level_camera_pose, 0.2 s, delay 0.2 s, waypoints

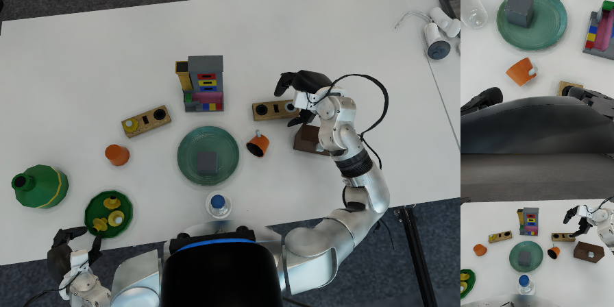R 129 565 285, -55 82 -18, -31 1 95, 71, tips -28 40 122, -28 126 123, -53 48 55. L -353 681 -9, 29 62 73, -88 -13 46, 28, tips 25 63 121, 29 107 118, 58 47 55. Camera 725, 0 96 29, 100 0 0
R532641321445582482469501595071t500500500i500500500m500500500 L412670248529562573412487546028t500500500i500500500m500500500

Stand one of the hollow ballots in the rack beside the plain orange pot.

R532641321445582483470500595078t500501500i500499500 L413674251529563572412487546034t500501500i500499500
